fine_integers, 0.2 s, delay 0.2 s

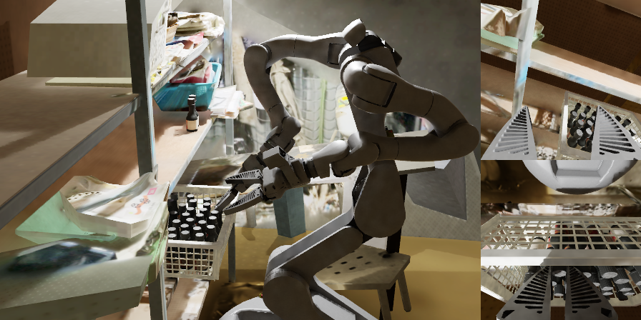R 439 -90 -198, 64 1 -76, -2 100 0, 26. L 349 252 2, 92 -2 -39, 11 -94 31, 119. Camera 113 1715 652, 13 -93 -34, -99 -14 0
43856,-9005,-19831,-314,24408,84,2583,34887,25162,212,24369,3943,15994,11923

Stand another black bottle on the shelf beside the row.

43700,-9219,-16941,-316,24420,12,1425,34887,25162,212,24369,3943,15994,11907
